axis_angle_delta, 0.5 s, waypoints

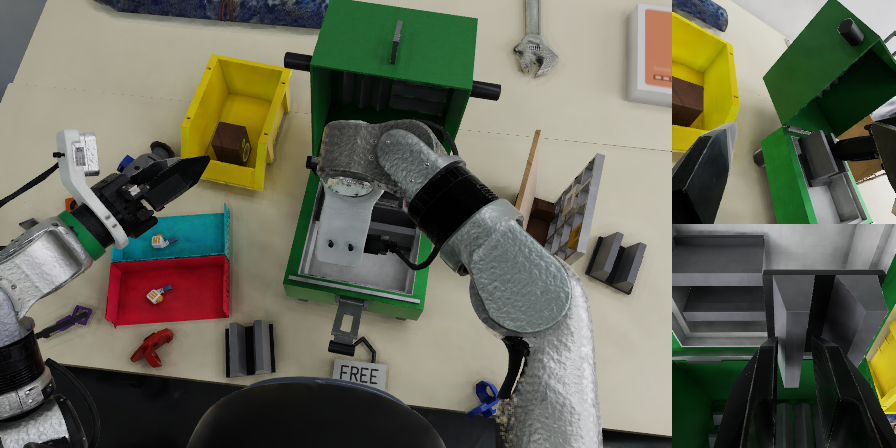R 367 2 122, 26 -2 -96, 9 100 1, 15. L 349 190 193, 80 -57 -17, -31 -65 70, 75. Camera 81 -3 683, 40 4 -92, 11 -99 0

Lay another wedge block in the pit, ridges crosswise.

right position: -0.3 -0.4 -1.5; rotation: 1.00 0.02 0.04 8.7; gripper: 0.0
left position: 0.0 0.0 0.0; rotation: -0.24 0.20 0.95 0.1; gripper: 7.6
